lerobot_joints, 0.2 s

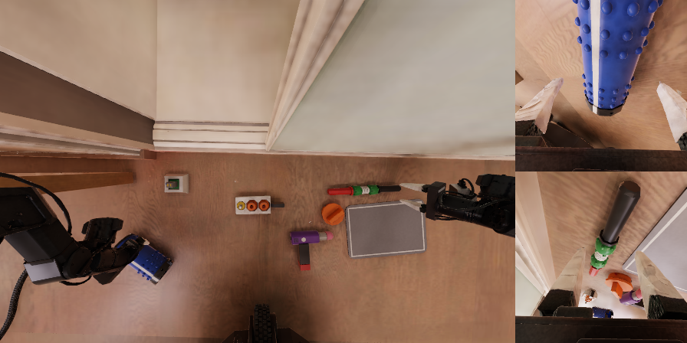R joints -35 122 -60 -35 55 59, 260 -489 86, 16 37 -92, -93 -25 -27, 52. L joints 15 119 -27 -37 -1 -50, 55 425 101, -47 17 -86, 70 -52 -49, 99. Camera 357 7 605, -3 0 -100, -1 -100 0
{"right_j1.pos": -34.8, "right_j2.pos": 122.0, "right_j3.pos": -59.9, "right_j4.pos": -34.8, "right_j5.pos": 54.8, "right_j6.pos": 58.6, "right_grip.pos": 52, "left_j1.pos": 15.5, "left_j2.pos": 119.0, "left_j3.pos": -27.1, "left_j4.pos": -37.1, "left_j5.pos": -0.5, "left_j6.pos": -50.3, "left_grip.pos": 98}

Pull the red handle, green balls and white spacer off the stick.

{"right_j1.pos": -35.2, "right_j2.pos": 121.7, "right_j3.pos": -62.7, "right_j4.pos": -29.4, "right_j5.pos": 52.2, "right_j6.pos": 64.6, "right_grip.pos": 52, "left_j1.pos": 15.5, "left_j2.pos": 119.0, "left_j3.pos": -27.1, "left_j4.pos": -37.1, "left_j5.pos": -0.5, "left_j6.pos": -50.3, "left_grip.pos": 100}
